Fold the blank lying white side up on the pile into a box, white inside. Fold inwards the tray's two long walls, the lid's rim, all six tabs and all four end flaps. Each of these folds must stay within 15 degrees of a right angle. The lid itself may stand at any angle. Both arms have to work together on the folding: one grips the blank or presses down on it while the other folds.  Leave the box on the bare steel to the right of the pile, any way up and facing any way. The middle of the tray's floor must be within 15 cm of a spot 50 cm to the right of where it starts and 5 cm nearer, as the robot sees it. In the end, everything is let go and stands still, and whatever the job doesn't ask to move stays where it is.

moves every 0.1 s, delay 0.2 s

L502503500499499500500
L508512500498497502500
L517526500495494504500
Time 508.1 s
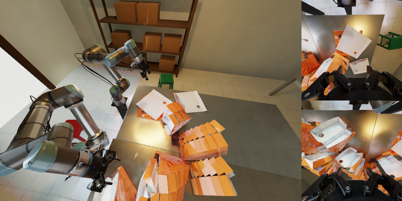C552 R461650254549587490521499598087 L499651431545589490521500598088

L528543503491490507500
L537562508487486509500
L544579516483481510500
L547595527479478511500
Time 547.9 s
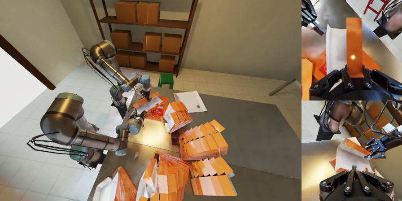C552 R483720380515557581562431537000 L492723420500600500438500578051

R495493497501497482500 L500504499500482500490
R496493497501497483500 L500503499500483500490
R496494497501497484500 L500503500500484500490
R496495497501497486500 L500503500500485500490
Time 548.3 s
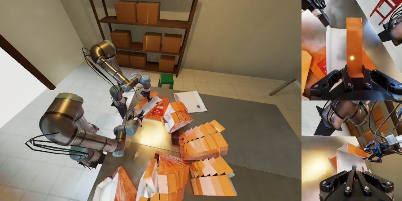C552 R482718379521554581551423538000 L492724420500600500427500569051

R496495497500498487500 L500503500500487500490
R497496498500498488500 L500502500500488500490
R497496498500498489500 L500502500500489500490
R497497498500498490500 L500502500500490500490
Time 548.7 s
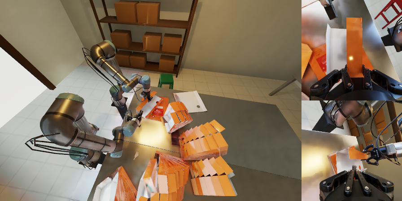C552 R481717379526551582539417539000 L492725420500600500419500558051

R498497498501498490500 L500502500500491500490
R498498499501499492500 L500502500500493500490
R498498499501499493500 L500502500500493500490
R498498499500499493500 L500501500500493500490
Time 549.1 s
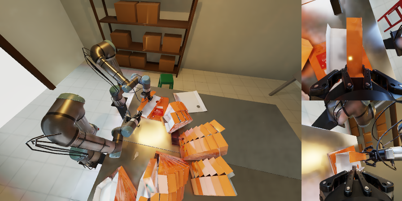C552 R481716378529548583531413539000 L492725420500600500414500551051

R498497498500499493500 L500501500500492500490
R498497498500498492500 L500501500500492500490
R498497498500498492500 L500502500500491500490
R498497498500498491500 L500502499500491500490
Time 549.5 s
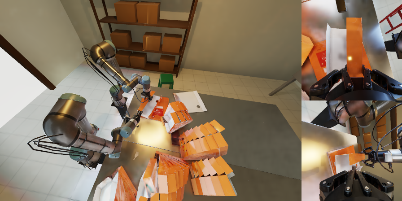C552 R480715378531546583526412539000 L492725420500600500411500547051

R498497498501499491500 L500502499500491500490
R498498499501499493500 L500502500500493500490
R498499499501499495500 L500501500500495500490
R499499499500500497500
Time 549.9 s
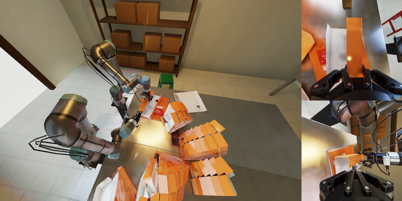C552 R480714378533543584519410539000 L492726420500600500408500539051

hold
hold
hold
hold
